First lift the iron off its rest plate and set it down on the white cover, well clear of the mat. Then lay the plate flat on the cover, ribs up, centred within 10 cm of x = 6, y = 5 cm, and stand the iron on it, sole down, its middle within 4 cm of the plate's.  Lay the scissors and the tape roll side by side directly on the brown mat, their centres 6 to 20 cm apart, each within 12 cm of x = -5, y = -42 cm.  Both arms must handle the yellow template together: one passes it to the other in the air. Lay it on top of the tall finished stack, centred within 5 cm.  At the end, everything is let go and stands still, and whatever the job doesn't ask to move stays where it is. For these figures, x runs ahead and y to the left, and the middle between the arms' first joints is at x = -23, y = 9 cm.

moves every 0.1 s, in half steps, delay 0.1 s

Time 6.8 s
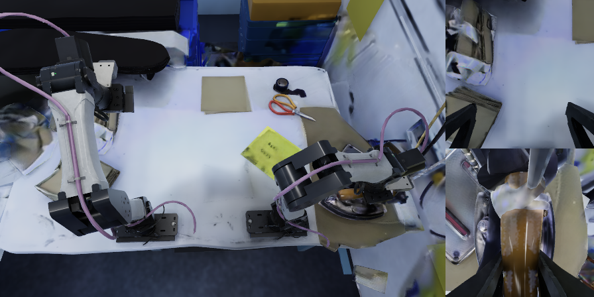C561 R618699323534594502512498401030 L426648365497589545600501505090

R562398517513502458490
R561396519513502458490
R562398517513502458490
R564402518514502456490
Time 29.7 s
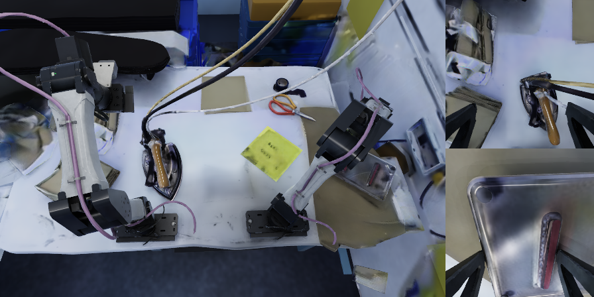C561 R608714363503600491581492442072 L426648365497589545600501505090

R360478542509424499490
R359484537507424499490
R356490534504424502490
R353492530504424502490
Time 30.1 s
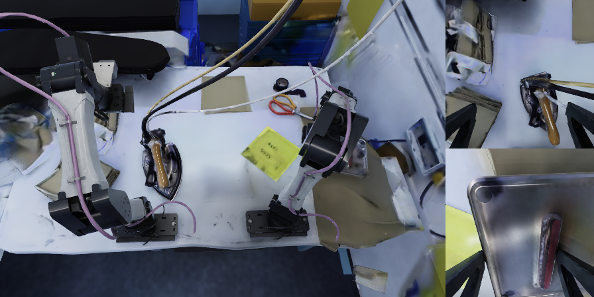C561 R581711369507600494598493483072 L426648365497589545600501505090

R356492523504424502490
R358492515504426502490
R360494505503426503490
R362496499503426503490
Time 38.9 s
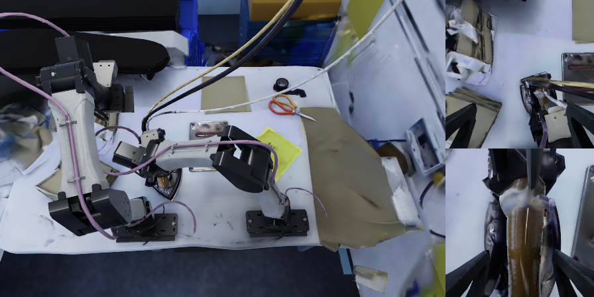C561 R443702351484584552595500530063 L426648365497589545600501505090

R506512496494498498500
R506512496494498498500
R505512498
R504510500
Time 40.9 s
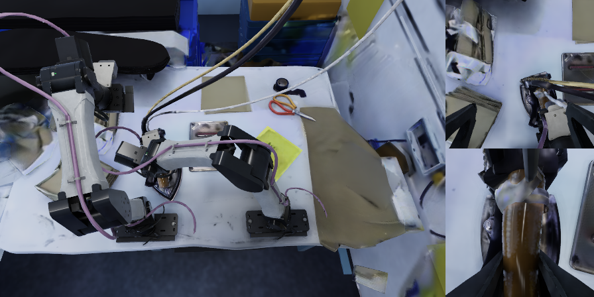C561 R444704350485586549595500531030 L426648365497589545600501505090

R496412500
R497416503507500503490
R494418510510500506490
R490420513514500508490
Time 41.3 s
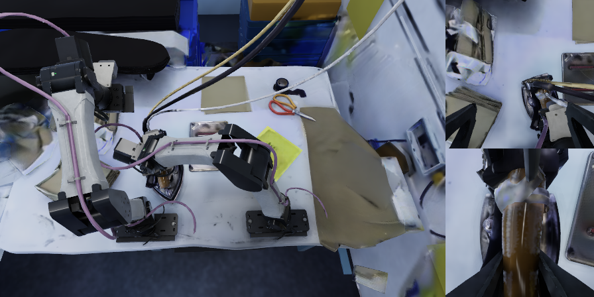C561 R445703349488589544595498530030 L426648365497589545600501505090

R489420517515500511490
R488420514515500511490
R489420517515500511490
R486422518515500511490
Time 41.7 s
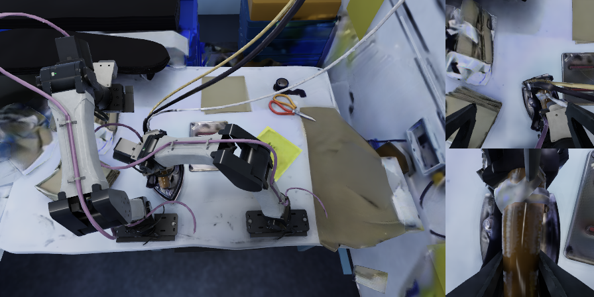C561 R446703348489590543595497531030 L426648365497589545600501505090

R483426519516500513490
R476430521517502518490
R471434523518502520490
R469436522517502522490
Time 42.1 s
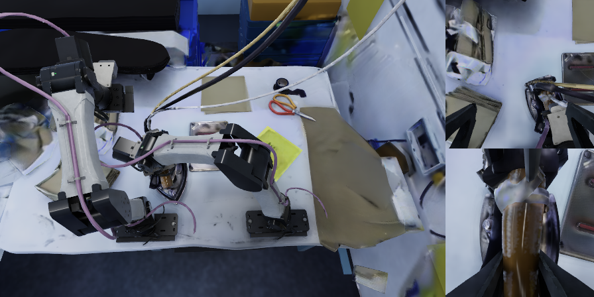C561 R448702348493591542594493532030 L426648365497589545600501505090

R471440523517504522490
R474450522516504519490
R479466519514504514490
R483484515511504511490
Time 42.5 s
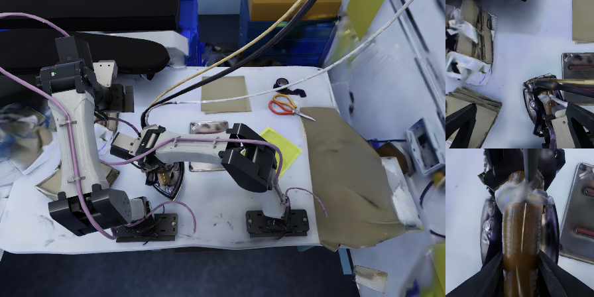C561 R446695349488588545595497532030 L426648365497589545600501505090

R486500507506502507490
R490506503
R494508500
R496510498
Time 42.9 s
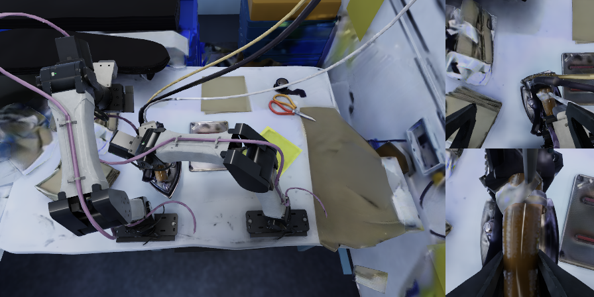C561 R444692351485586549595499531030 L426648365497589545600501505090

R498510499
R500510500
R503510499
R503510499
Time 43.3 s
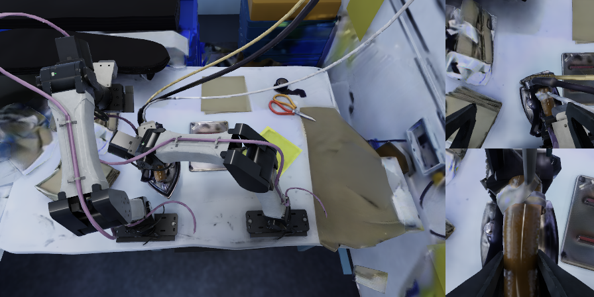C561 R444692351484586549595500531030 L426648365497589545600501505090

R504512500
R505512498
R505512498
R505510498
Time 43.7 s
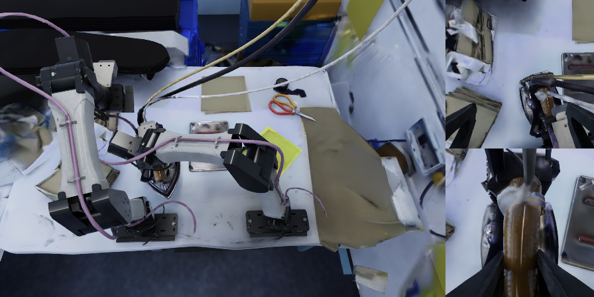C561 R444692351484585549595500531030 L426648365497589545600501505090

R503508497
R503506499
R503506499
R503506499
R513506505499502497490
R524506514499504497490
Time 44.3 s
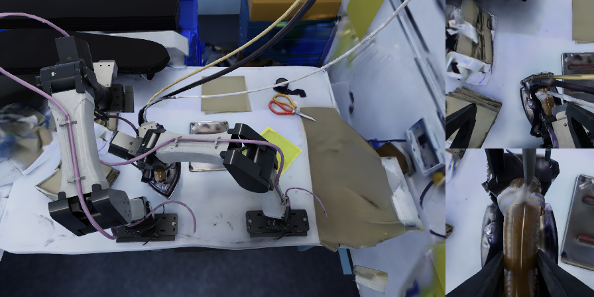C561 R444693351484586549595500531030 L426648365497589545600501505090

R553504535498510499490
R579496550500514500490
R601484570501520503490
R611472576501522503490
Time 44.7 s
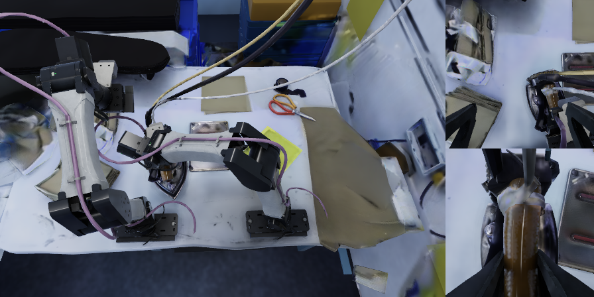C561 R451697355489586549597498526030 L426648365497589545600501505090

R605466576502520505490
R595470569503516508490
R590476565503514508490
R588482564501512507490
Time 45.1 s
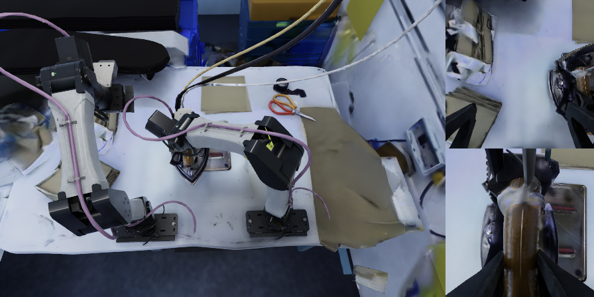C561 R470695368497586552599497511030 L426648365497589545600501505090

R574492556500510506490
R560500549500506506490
R525516528499500508490
R499528513500494511490
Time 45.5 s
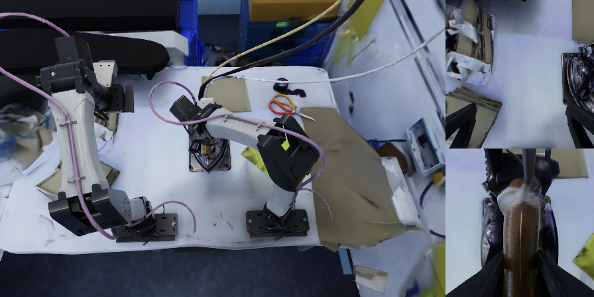C561 R485695377504585552600495500030 L426648365497589545600501505090

R478530502499490513490
R471530501501490513490
R469528502499490513490
R470530500497492512490
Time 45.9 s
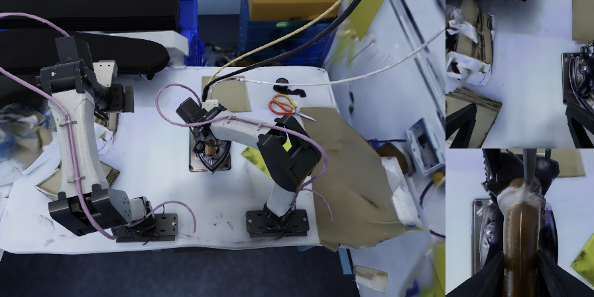C561 R489699379504584554600495499030 L426648365497589545600501505090

R472528499496492509490
R472526499494492508490
R472526499494492508490
R472526499494492508490
R472526499494492508490
R473526497494492508490
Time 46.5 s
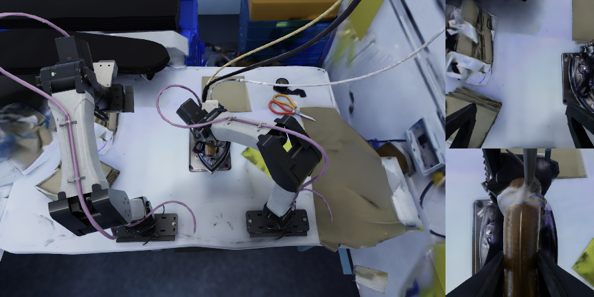C561 R488699379504584555600496499030 L426648365497589545600501505090

R473526497494492508490
R475526498494492508490
R476524496492494510490
R477524497492494510490
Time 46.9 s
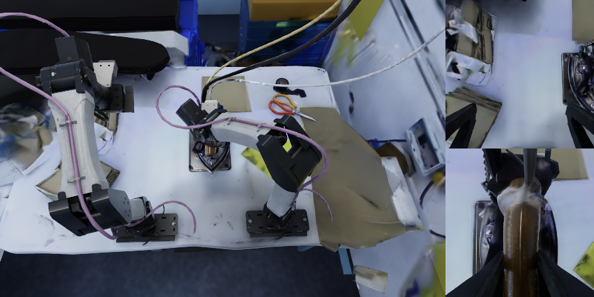C561 R488699379503583555600496500030 L426648365497589545600501505090

R477524497492494510490
R477522497492494508490
R477522497492494508490
R477522497492494510490
R478522495492494508490
R477522497492494508490
R477522497492494508490
R477522497492494508490
R477522497492494508490
R477522497492494510540
R477522497492494510540
R481524494491494507540
R510546470478496491513
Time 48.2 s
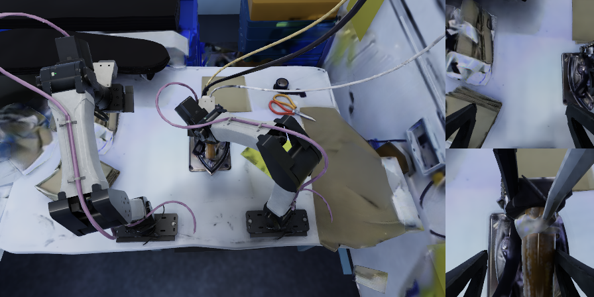C561 R483696383496579561600504501070 L426648365497589545600501505090

R514546467477496488508
R521546465477496486500
R522542463477496486500
R522538463479498489500
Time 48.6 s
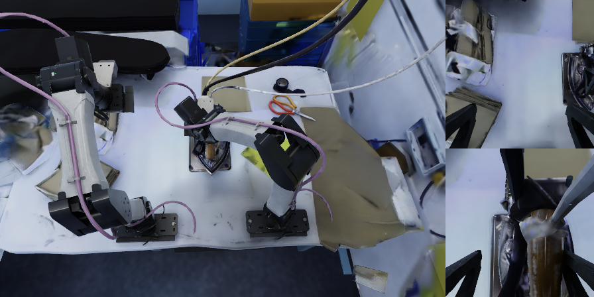C561 R482697383495579561600505502080 L426648365497589545600501505090

R523532466481498488500
R523516466483500489500
R524498469487500488500
R524462469494502489500
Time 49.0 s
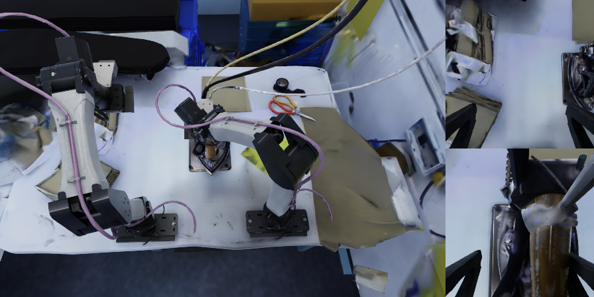C561 R482700380494584555600505504080 L426648365497589545600501505090

R527426472500504489500
R530392474504506491500
R532372474507506494500
R575398490505496493500
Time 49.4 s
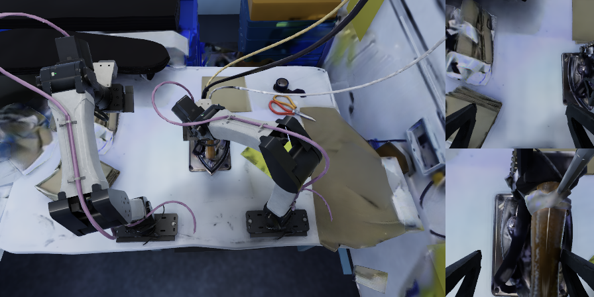C561 R481693376493586551600504507080 L426648365497589545600501505090

R627438502501486487500
R673482515497474481500
R689506524494464478500
R671518531495452481500
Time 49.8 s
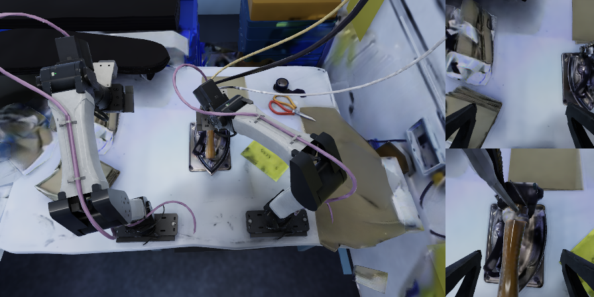C561 R497683378487585551599508512080 L426648365497589545600501505090

R647518541498444484500
R629526555499438487492
R618532566499434487492
R608540579498434488489
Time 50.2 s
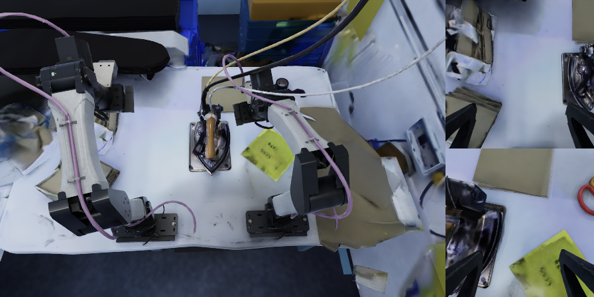C561 R523687387481588545596505529075 L426648365497589545600501505090

R604532588504434491493
R606528589506434492490
R606530583504434491493
R607536576499436491490
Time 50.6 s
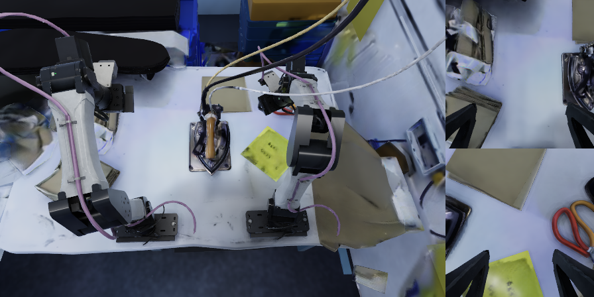C561 R538693402472588539586505550064 L426648365497589545600501505090

R606542568495438491493
R595540548490444492492
R583538530487450495495
R556528501484462496500
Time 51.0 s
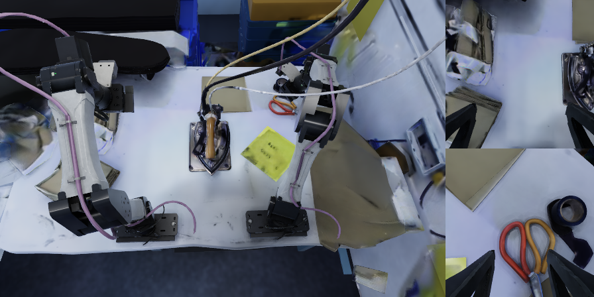C561 R557700422465587536570498572053 L426648365497589545600501505090

R535520482481472499500
R514514460478482500500
R505508457480490501500
R504508454480496501500
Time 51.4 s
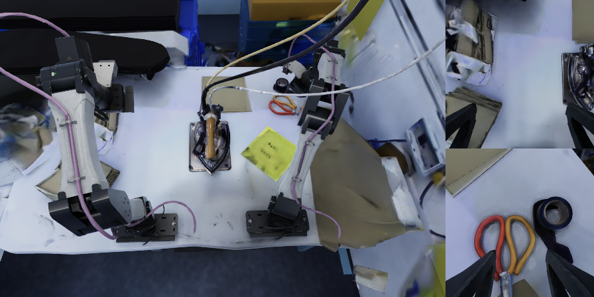C561 R565703428462587530556496583050 L426648365497589545600501505090

R506508459482498501500
R507508462483500499500
R508506464485502500500
R508506469487502499500
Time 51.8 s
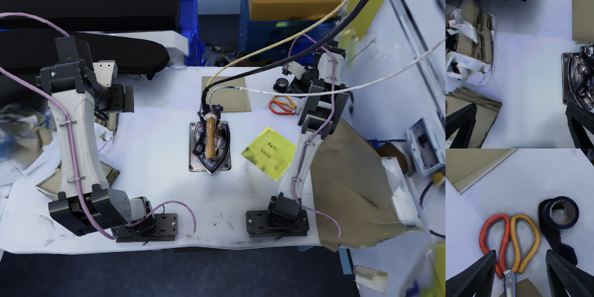C561 R565703426461588527554498584050 L426648365497589545600501505090

R508506475487502499500
R505504483492502499500
R502502490494500498500
hold
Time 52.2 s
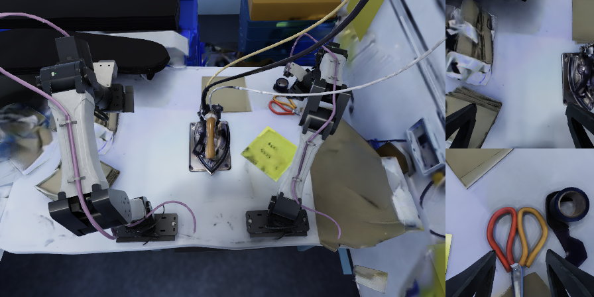C561 R565703423460589523555503583050 L426648365497589545600501505090

hold
hold
R500498504
R500498504
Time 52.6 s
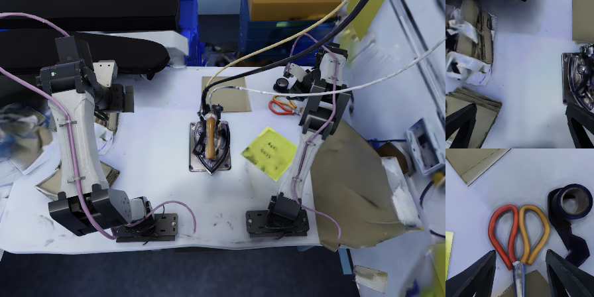C561 R566703422461589522555503583050 L426648365497589545600501505090

R498498504
R498498504
R500498504
hold
R496508505
R490520504
R480550507500502500500
R471580508497506501500
R466592510497506501500
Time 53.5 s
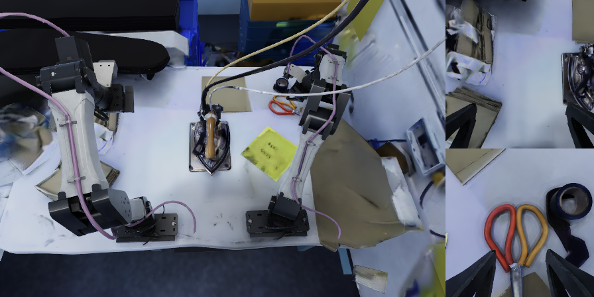C561 R565707423461589523555503583050 L426648365497589545600501505090

R466590519
R480576518503506499500
R491568511
R498548506
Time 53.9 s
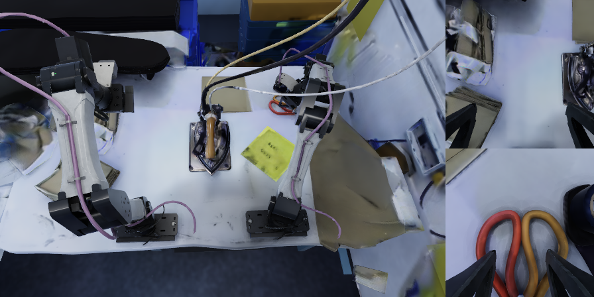C561 R561719424462589523556503583050 L426648365497589545600501505090

R498536506
R496526500
R493524495
R492522492
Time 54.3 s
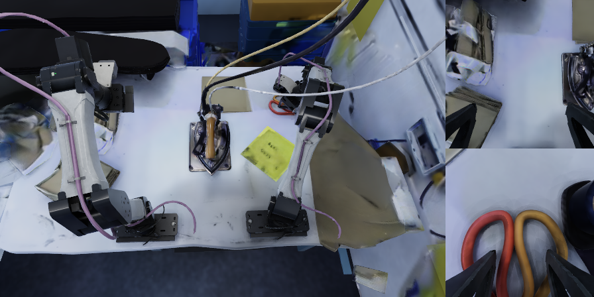C561 R561721425463589525557501582050 L426648365497589545600501505090

R493522491
R493522491495502502500
R493520491
R494512493
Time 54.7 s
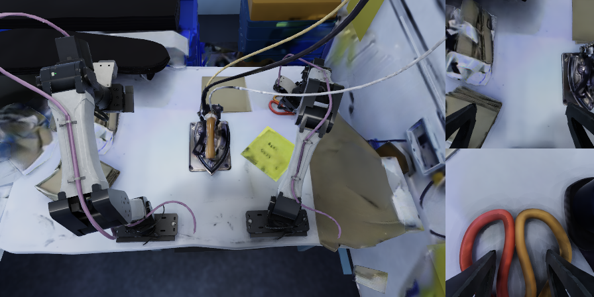C561 R561723425462589525558501582050 L426648365497589545600501505090

R493510495
R494508493
R494508493
R495508491
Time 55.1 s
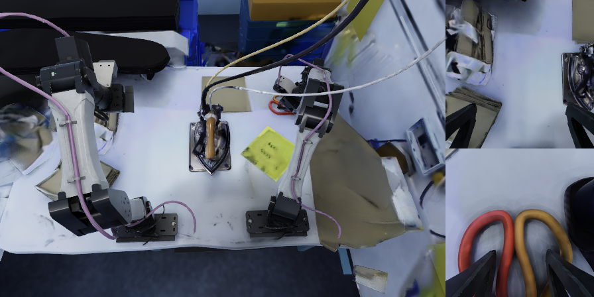C561 R561723425462589526558501581050 L426648365497589545600501505090

R495508491
R495508491
R495510491
R495508491
R495508491
R495508491
R495506491
R495504491
R495504491496498500460
R495504491496498500460
R497504492496498500468
R499504493496498498469
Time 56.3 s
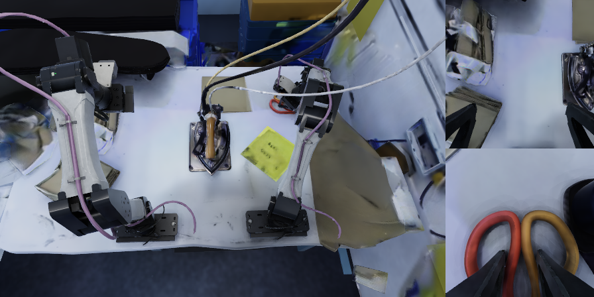C561 R561723426462589526558501581032 L426648365497589545600501505090

R499502493496498498469
R499492493
R499480493
R499452493
R499422493
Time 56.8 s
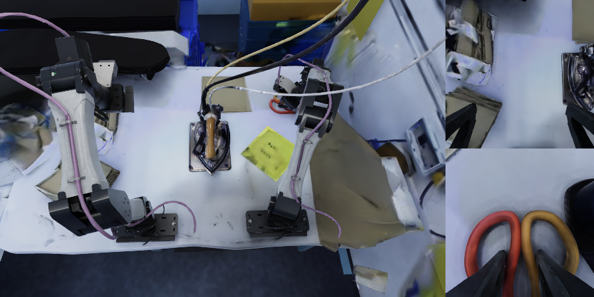C561 R561723425462589525558502581032 L426648365497589545600501505090

R501414498
R504408510506500500490
R507418516513500501490
R506428518515500500490
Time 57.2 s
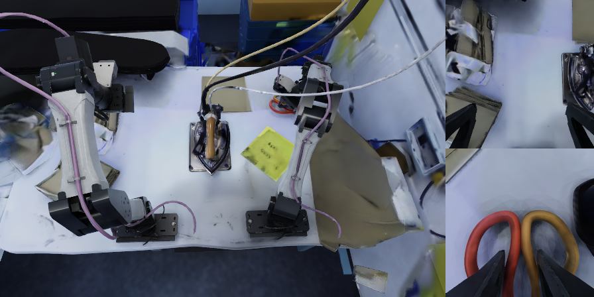C561 R560719423462591518558508581032 L426648365497589545600501505090

R506436518515500500490
R507436520515500500490
R506436522518500499490
R507436525518500499490
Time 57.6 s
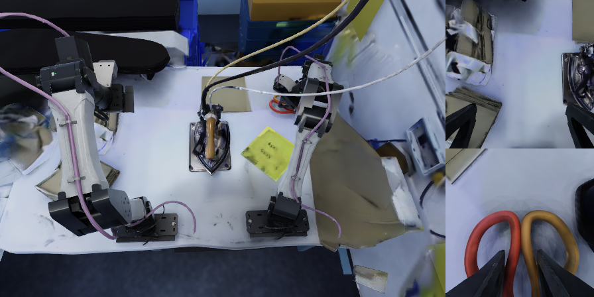C561 R560718422462591517558509581032 L426648365497589545600501505090

R507438525518500499490
R506444522518500499490
R505462515513500501490
R500486506
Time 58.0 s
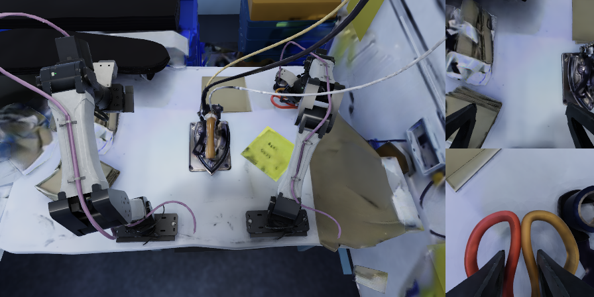C561 R560711424463590523558503582032 L426648365497589545600501505090

R497508501
R496514498
R499514497
R499514497
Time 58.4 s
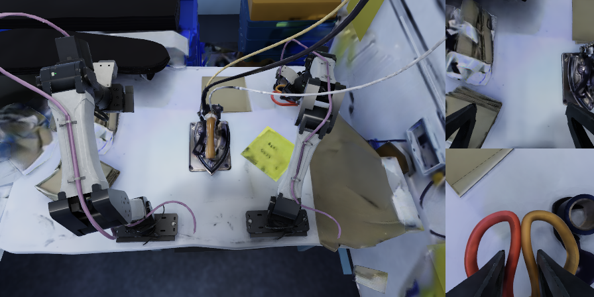C561 R560709425462589525557502582032 L426648365497589545600501505090

R501514498
R499514497
R499514497
R499514497
R501514498
R499514497
R499512497
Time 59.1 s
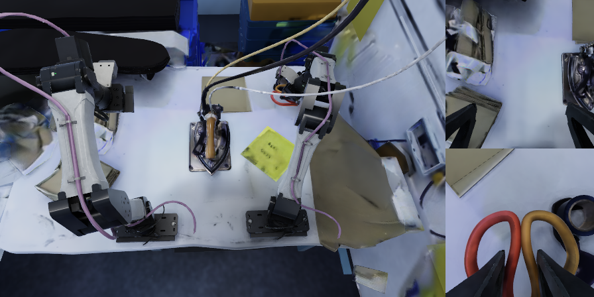C561 R560709425462589525557501582032 L426648365497589545600501505090

R499508497
hold
hold
hold
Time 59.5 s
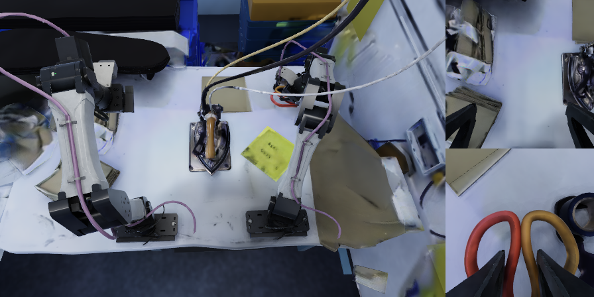C561 R560711425462589524557503582032 L426648365497589545600501505090

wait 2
R510498487500506500490
R518498473500510500490
R541492437500524500490
R565466416506536496490
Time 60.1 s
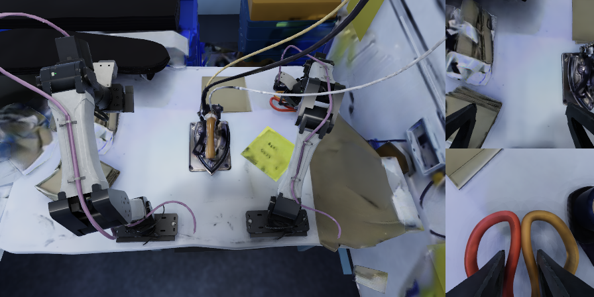C561 R560716420461590520558508581032 L426648365497589545600501505090

R587442404514548493490
R599436407517552490490
R601450407516552487490
R598466404513552488490
